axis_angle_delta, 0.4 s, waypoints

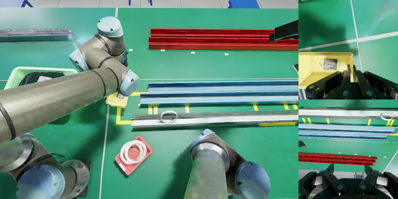R 375 -387 440, 50 -2 -87, -2 100 -4, 88. L 454 117 91, -1 0 -100, 99 -17 -1, 8. Camera 71 2 747, 38 -2 -93, -2 -100 2

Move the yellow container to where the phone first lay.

left position: -5.4 11.8 -1.5; rotation: -0.72 -0.68 -0.16 0.1; gripper: 0.0
